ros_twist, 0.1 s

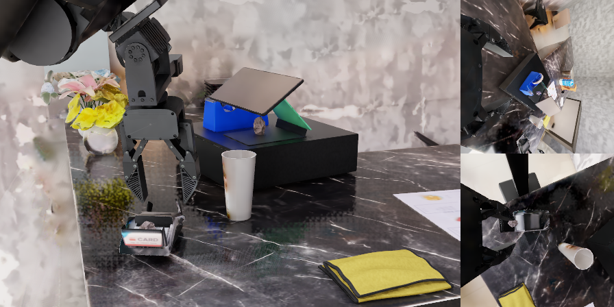R 300 -160 117, 10 17 -98, 94 -34 3, 63. L 374 534 274, 69 -43 -58, -51 -86 2, 103. Camera 225 -1017 416, 20 94 -26, 98 -21 -1

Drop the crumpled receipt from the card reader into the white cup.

right_twist: {linear: {x: -0.043, y: 0.009, z: -0.004}, angular: {x: -0.05, y: 0.07, z: 0.13}}
right_gripper: {position: 0.060}
left_twist: {linear: {x: 0.000, y: 0.000, z: 0.000}, angular: {x: 0.00, y: 0.00, z: 0.00}}
left_gripper: {position: 0.103}
